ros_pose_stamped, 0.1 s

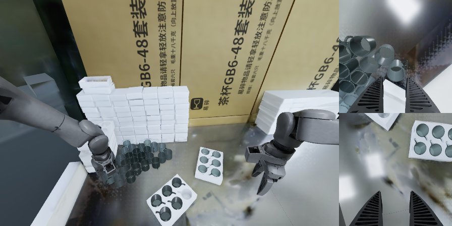R 389 -359 182, 1 0 -100, 98 -21 1, 74. L 510 379 82, 20 19 -96, -68 73 0, 62. Base. Camera 51 24 778, 84 1 -55, 1 -100 0
right_pose: {position: {x: 0.3891, y: -0.3593, z: 0.1824}, orientation: {x: 0.778, y: 0.629, z: 0.002, w: 0.003}}
right_gripper: {position: 0.0744}
left_pose: {position: {x: 0.5101, y: 0.3787, z: 0.0818}, orientation: {x: -0.365, y: 0.921, z: 0.051, w: 0.130}}
left_gripper: {position: 0.0618}
base: {forward: 0.0000, left: 0.0000, turn_left: 0.000}

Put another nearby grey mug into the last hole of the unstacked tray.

right_pose: {position: {x: 0.3891, y: -0.3594, z: 0.1823}, orientation: {x: 0.778, y: 0.628, z: 0.001, w: 0.002}}
right_gripper: {position: 0.0743}
left_pose: {position: {x: 0.5054, y: 0.3818, z: 0.0725}, orientation: {x: -0.365, y: 0.921, z: 0.050, w: 0.127}}
left_gripper: {position: 0.0626}
base: {forward: 0.0000, left: 0.0000, turn_left: -0.001}
